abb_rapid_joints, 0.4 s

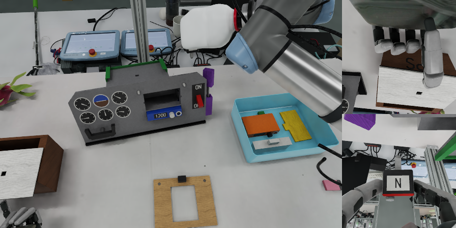R joints 65 -38 80 -197 -128 189, 810 -153 283, 58 9 -81, -15 99 0, 42, tips -6 75 238, -4 139 227, -24 81 150, -42 83 144, -64 89 139. L joints 6 -111 -116 104 41 205, 364 425 133, 89 45 5, 5 2 -100, 30, tips 5 88 231, 2 141 223, 19 91 151, 38 92 152, 53 88 140. Camera 216 -44 794, 53 -4 -85, -6 -100 1
T_ROB_R: MoveAbsJ [65.0,-38.3,79.7,-196.9,-128.0,189.4], vmax, fine, tool0;
T_ROB_R: g_MoveTo 41.6;
T_ROB_R: Set_thumb [-5.9,75.1,237.8];
T_ROB_R: Set_index [-3.8,138.7,227.4];
T_ROB_R: Set_middle [-23.6,80.8,149.6];
T_ROB_R: Set_ring [-42.3,83.3,144.2];
T_ROB_R: Set_little [-64.3,88.5,139.1];
T_ROB_L: MoveAbsJ [6.4,-111.3,-115.8,103.5,40.8,204.8], vmax, fine, tool0;
T_ROB_L: g_MoveTo 30.4;
T_ROB_L: Set_thumb [5.4,88.1,231.1];
T_ROB_L: Set_index [1.8,140.8,223.1];
T_ROB_L: Set_middle [18.5,91.2,151.4];
T_ROB_L: Set_ring [37.6,91.9,151.8];
T_ROB_L: Set_little [52.7,88.3,140.5];

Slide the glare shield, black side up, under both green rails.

T_ROB_R: g_MoveTo 0.0;
T_ROB_R: Set_thumb [-5.7,74.6,237.9];
T_ROB_R: Set_index [-3.9,138.3,227.3];
T_ROB_L: MoveAbsJ [2.5,-110.5,-116.5,100.0,43.0,209.5], vmax, fine, tool0;
T_ROB_L: g_MoveTo 36.1;
T_ROB_L: Set_middle [18.5,91.2,151.3];
